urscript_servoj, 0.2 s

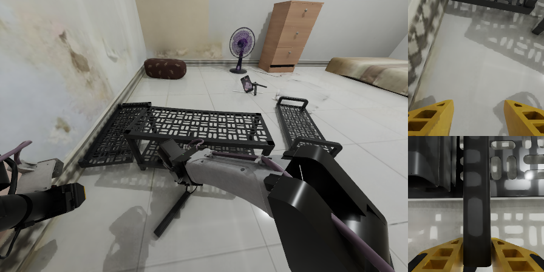R joints 43 110 77 -36 23 46, 359 24 79, 50 -7 -86, -13 -99 0, 22. L joints 35 59 49 -46 8 12, 233 356 178, 54 21 -82, 35 -94 -1, 46. Camera 59 -2 547, 76 -5 -65, -4 -100 3
servoj([0.7424, 1.9262, 1.3425, -0.6324, 0.4096, 0.8024]) # right
rq_move(195) # right
servoj([0.6102, 1.0257, 0.8571, -0.8072, 0.1428, 0.2100]) # left
rq_move(130) # left

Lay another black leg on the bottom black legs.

servoj([0.7499, 1.9497, 1.3537, -0.6178, 0.3990, 0.8010]) # right
rq_move(255) # right
rq_move(131) # left
